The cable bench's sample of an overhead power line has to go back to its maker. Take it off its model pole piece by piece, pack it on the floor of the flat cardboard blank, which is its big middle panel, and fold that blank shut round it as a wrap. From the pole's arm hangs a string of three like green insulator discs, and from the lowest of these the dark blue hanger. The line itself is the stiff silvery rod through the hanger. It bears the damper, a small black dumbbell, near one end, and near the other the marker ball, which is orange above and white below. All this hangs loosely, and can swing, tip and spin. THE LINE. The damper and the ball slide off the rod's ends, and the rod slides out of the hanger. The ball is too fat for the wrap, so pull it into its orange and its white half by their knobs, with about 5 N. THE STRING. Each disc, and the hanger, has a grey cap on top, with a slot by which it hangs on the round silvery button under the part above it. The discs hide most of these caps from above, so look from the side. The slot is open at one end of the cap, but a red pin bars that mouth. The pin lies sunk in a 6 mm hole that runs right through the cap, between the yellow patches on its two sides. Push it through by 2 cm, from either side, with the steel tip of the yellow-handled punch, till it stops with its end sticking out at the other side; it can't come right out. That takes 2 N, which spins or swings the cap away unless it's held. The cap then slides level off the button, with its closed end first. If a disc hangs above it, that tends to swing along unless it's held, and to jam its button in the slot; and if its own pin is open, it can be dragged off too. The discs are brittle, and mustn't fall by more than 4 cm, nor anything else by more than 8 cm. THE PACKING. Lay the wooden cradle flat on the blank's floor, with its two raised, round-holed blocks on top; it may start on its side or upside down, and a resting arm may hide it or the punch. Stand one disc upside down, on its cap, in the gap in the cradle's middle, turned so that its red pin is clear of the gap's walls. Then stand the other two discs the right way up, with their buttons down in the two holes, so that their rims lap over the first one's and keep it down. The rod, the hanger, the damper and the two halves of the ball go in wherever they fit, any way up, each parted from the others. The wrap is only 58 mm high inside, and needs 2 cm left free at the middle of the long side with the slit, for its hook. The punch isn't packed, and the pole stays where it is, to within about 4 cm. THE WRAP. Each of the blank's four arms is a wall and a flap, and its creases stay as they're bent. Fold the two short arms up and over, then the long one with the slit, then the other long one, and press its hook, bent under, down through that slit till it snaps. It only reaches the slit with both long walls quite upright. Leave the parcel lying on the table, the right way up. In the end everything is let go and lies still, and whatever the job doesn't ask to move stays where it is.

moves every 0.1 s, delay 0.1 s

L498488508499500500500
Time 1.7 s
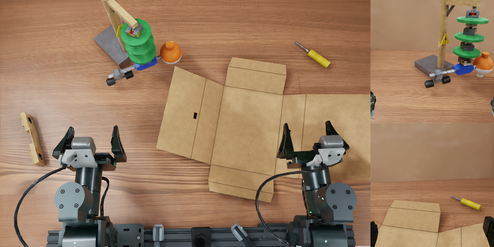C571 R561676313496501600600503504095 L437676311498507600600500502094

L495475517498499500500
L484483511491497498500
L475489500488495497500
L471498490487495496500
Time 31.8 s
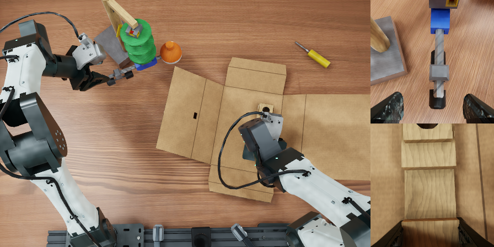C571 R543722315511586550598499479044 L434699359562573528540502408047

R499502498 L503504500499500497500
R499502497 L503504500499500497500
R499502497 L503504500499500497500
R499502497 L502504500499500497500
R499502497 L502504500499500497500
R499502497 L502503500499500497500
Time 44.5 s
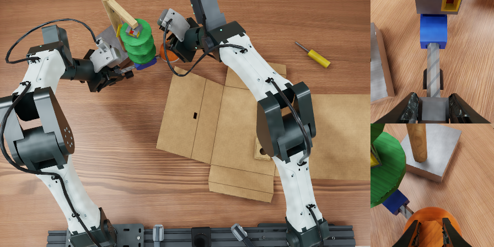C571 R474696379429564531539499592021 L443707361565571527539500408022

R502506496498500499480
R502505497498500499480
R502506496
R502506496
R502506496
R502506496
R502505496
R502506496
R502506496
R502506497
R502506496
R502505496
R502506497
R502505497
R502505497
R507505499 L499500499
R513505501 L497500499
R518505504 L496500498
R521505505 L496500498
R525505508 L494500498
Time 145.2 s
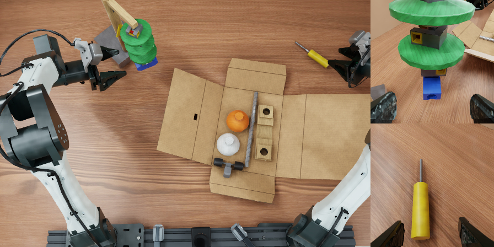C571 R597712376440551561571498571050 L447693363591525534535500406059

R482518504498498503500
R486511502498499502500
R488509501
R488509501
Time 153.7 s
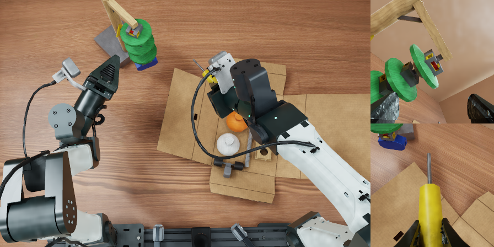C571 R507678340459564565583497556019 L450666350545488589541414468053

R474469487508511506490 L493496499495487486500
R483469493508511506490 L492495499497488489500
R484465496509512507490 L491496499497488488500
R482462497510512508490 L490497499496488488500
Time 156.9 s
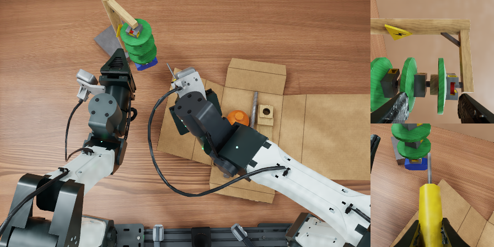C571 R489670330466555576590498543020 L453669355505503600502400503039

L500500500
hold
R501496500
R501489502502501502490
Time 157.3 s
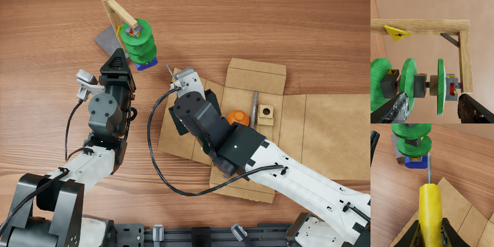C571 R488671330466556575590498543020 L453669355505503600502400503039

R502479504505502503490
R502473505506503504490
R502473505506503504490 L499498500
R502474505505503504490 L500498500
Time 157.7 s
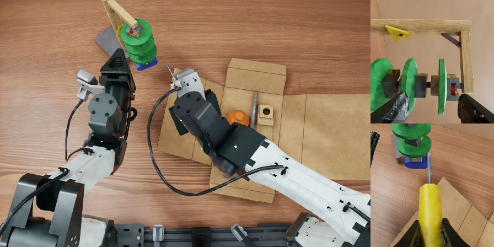C571 R488671330466556575590498543020 L453670355505503600502400503039

R501474505505502504490 L500498500
R501474505505502505490 L499498500
R501474505505502504490 L499498500
R501474505505502504490 L500498500
R501474505505502504490 L500498500
R501474505505502504490 L500498500
R501474505505502504490 L500498500
R502478504505502504490 L499498500
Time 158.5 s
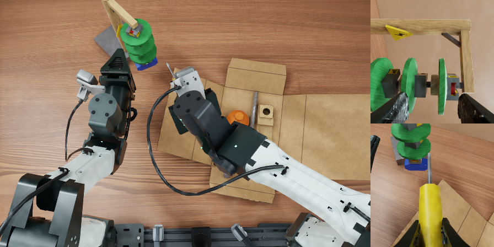C571 R488670331466556576591498542020 L453670355505503600502400503039

R503484502503502503490 L499498500
R502490501502501502490 L499498500
R501493502 L500498500
R501494501 L500498500
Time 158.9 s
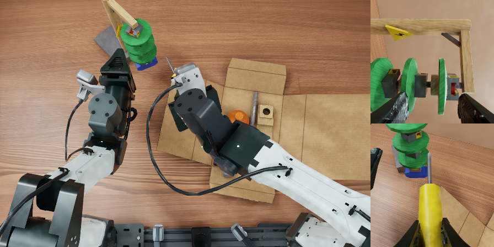C571 R488666331465552578591499541020 L453670355505503600502400503039

R501494501 L500498500
R501494501 L499498500
R501495501 L499498500
R501494501 L499498500
R501494501 L499498500
R501494501 L500498500
R501494501 L500498500
R501494501 L500498500
R501495501 L500498500
R501496501 L500498500
R501498501 L500498500
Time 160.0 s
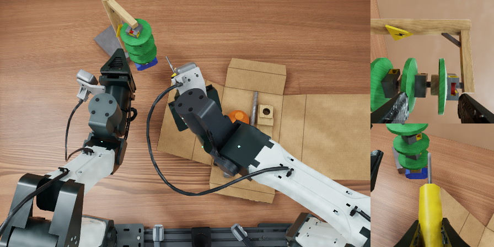C571 R488665331465552578591499541020 L453670355505503600502400503039

L500498500
R501499501 L500498500
L500498500
L499496500501499499500
L498492501502498498500
L497490501503497498500
L496491501503497498500
L496494500502497499500
L496495500502497499500
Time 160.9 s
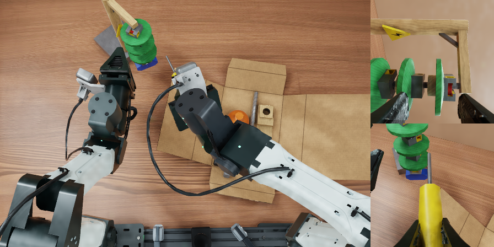C571 R488665331465551578591499541020 L453669355505503600502400503039

L496495500502498499500
L497495500502498499500
L497495500
L497495500
L497495500
L498495500
L498495500
L497496500
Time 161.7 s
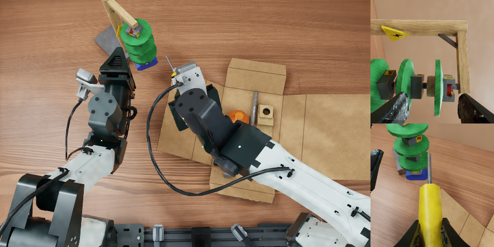C571 R488665331465551578591499541020 L453669355504502600501400502039

L497496500
L497496500
L498496500
L498496500
L498497500
L498497500
L498497500
L498497500
L498497500
L499497500
L499497500
L499497500
L499497500
L499497500
L499498500
L499498500
L499498500
L499498500
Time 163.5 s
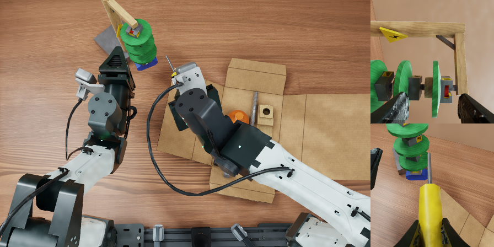C571 R488665331465551578591499541020 L452668356503501600501400501039

L499498500
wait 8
L498499506
L495498512500502500500
L495500516499503500500
L494507516497503500500
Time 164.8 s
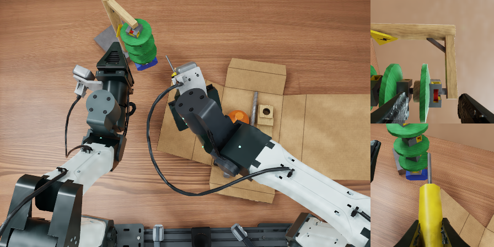C571 R488665331465551578591499541020 L451664357502498600500400498039

L498513514496504501500
L500515510496504501500
L500515509496504501500
L499513509496504501500
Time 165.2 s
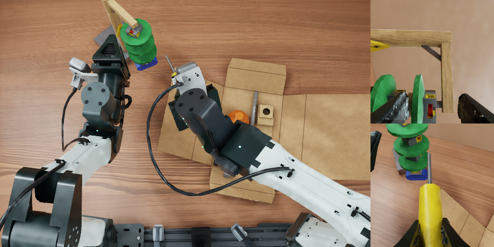C571 R488665331465551578591499541020 L450663361504498600500400498039

L498511510496504501500
L498511511496504501500
L499514510496503501500
L500516507495503501500
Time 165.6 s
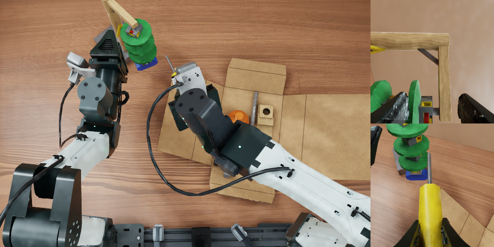C571 R488665331465551578591499541020 L449662364505497600500400497039

L500516504495502501500
L500514503496502501500
L500514503496502501500
L500514503496502501500
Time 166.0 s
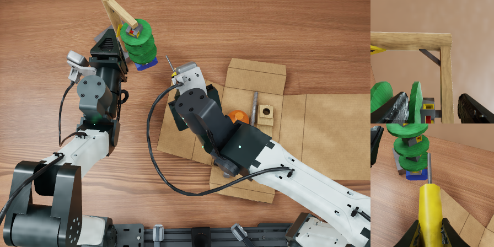C571 R488665331465551578591499541020 L449662364506497600500400497039

L500514503496502501500
L500514503496501501500
L499514503496501500500
L499514503496501500500
L499514503496501501500
L499514503496501501500
L499514503496501501500
L499514503496501501500
L500519504495502501500
L501522504494502501500
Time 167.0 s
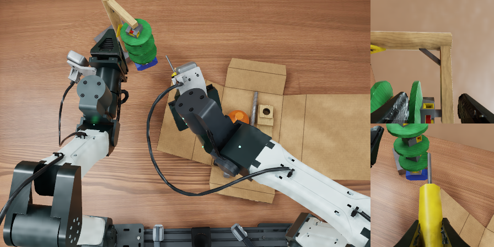C571 R488665331465551578591499541020 L449663364507498600500400498039

L503522504494503501500
L502516502496502501500
L502513502496502501500
L501511501497502501500
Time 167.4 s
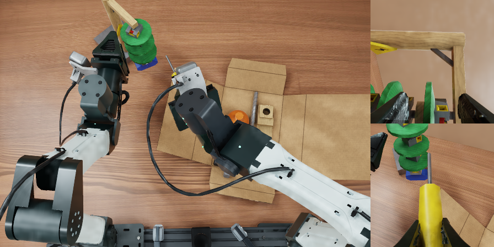C571 R488665331465551578591499541020 L449666365508501600500400501039

L501510501497502501500
L501510501497501501500
L499504500499500500500
L497499499500499500500
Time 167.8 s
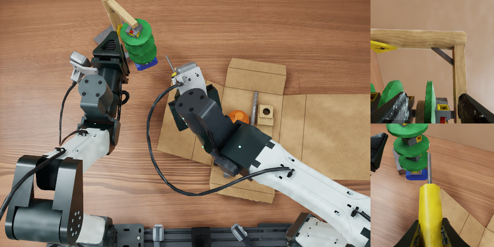C571 R488665331465551578591499541020 L449666365508501600500400501039

L497499499
L498499499
L498499499
hold
L498499499
hold
hold
L498499499
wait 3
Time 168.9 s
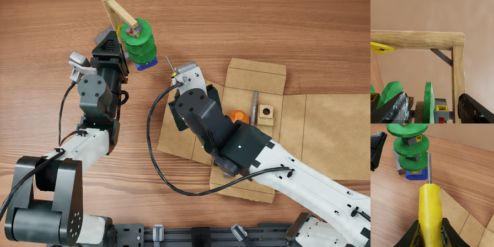C571 R488665331465551578591499541020 L449666365508501600500400501039

hold
L508501499500502500500
L515501498500504500500
L520501497500505500500
L522501497500505500500
L521501497500505500500
L515501497500504500500
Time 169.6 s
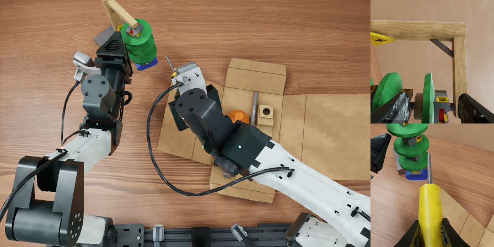C571 R488665331465551578591499541020 L453666365511501599500400501039

L513501498500503500500
L513501498500503500500
L515501497500504500500
L515501497500504500500
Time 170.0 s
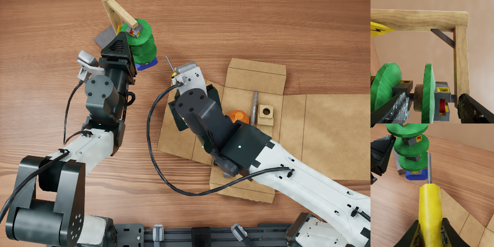C571 R488665331465551578591499541020 L455666364513501599500400501039

L515501497500504500500
L513501498500503500500
L510501498
L508501498
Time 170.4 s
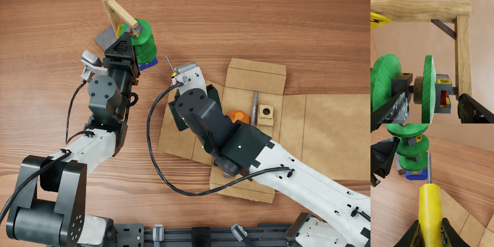C571 R488665331465551578591499541020 L458666364515501599500400501039

L507501498
L507501498
L507501498
L507501499
L505501499
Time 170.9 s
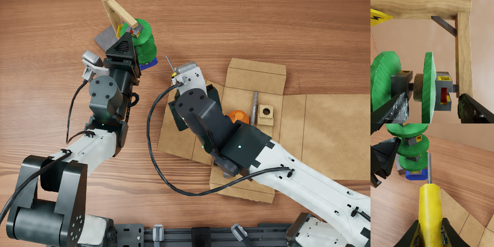C571 R488665331465551578591499541020 L459666364516501599500400501039

L502500499
L502500499
L502501499
L502501499
L502501499
L502501499
L502501499
L502501499
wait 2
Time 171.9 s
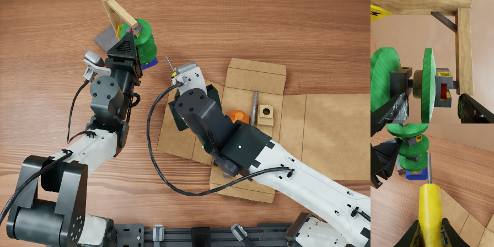C571 R488665331465551578591499541020 L459666363517501599500400501039

hold
L500501500500500500462
L500501500500500500462
L500501500500500500487
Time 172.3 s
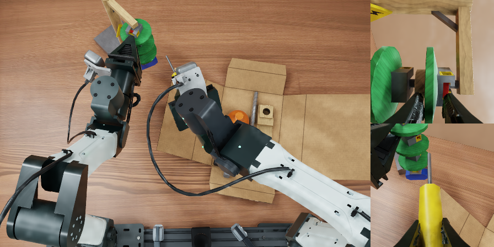C571 R488665331465551578591499541020 L460666363517501599500400501014

L500499500500500500492
L500499500500500500492
L500499500500500500492
hold
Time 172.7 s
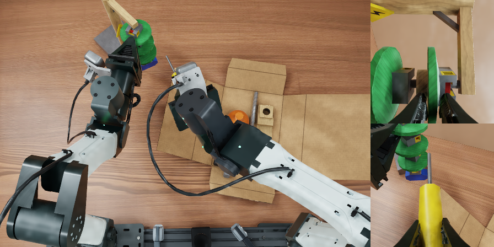C571 R488665331465551578591499541020 L460666363517501599500400501009

hold
hold
hold
hold
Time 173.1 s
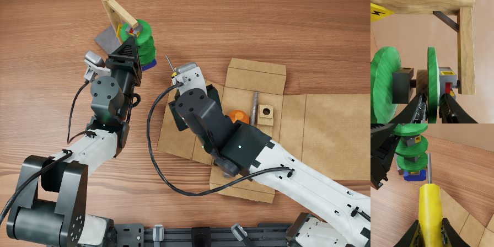C571 R488665331465551578591499541020 L460666363517501599500400501009

hold
hold
L498499501501507500492
L497499501501514500492
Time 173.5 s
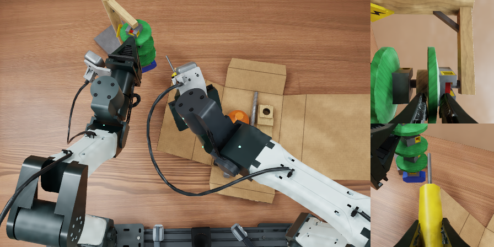C571 R488665331465551578591499541020 L460666363517502598500400502009

L497500501501520501492
L498500502501523501492
L499500503501524501492
L499500504501525500492
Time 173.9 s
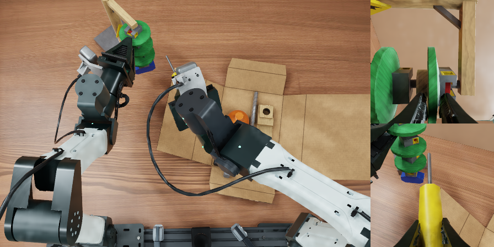C571 R488665331465551578591499541020 L458666363534502594500400502009

R485497501 L500500504501523500492
R470494501500502500490 L500499504501521500492
R459491503 L500499503501519500492
R459490508501503501490 L499499504501518500492
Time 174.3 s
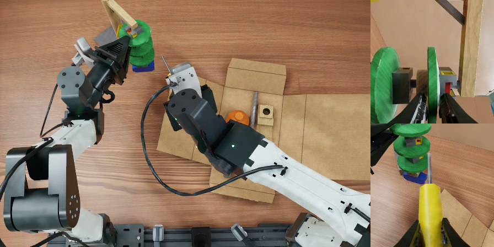C571 R484665331466552578591498541020 L457666364552502585500400501009

R467489513501504502490 L499499504501518500493
R473491514501504502490 L499499504501516500493
R479493510501503501490 L500499503501513500493
R484495510 L500499503501511500493
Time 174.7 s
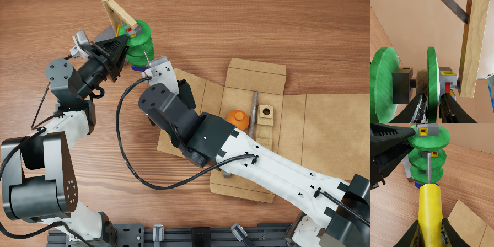C571 R474663334467552579592499539020 L457666364565501576500400501009

R487496511 L500499503501510500493
R489497512 L500499504501510500493
R490498513 L500498504501509500493
R490498513 L500498504501508500493
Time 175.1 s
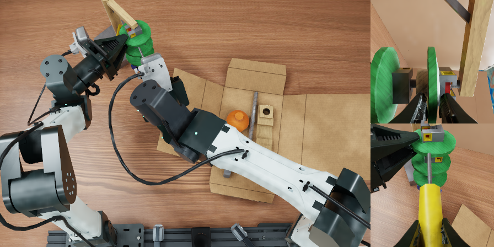C571 R472663336468551579592498538020 L457666364570501571500400501009

R491497513 L500498504501508500493
R492497514 L499498504501508500493
R492497513 L499498504501507500493
R493497510 L500498504501505500493
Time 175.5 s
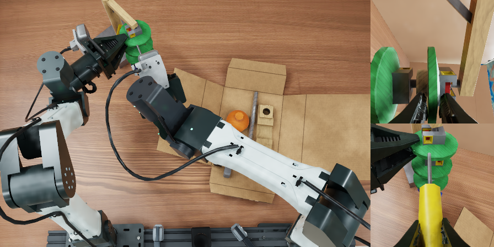C571 R470664339469552580593498538020 L456666364575501566500400501009

R493497508 L500498503501504500493
R494496507 L500498503
R494496507 L500498503
R494496507 L500498503
R494496507 L500498503
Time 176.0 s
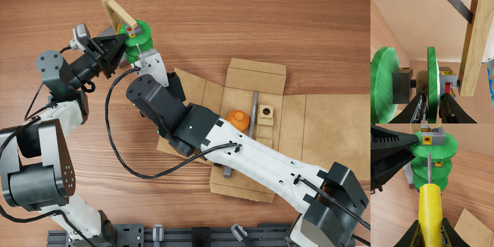C571 R470664339469552580593498537020 L456666364576501565500400501009

R494496507 L499498503
R494496507 L499498503
R494496507 L499499502
R495498505 L499498502
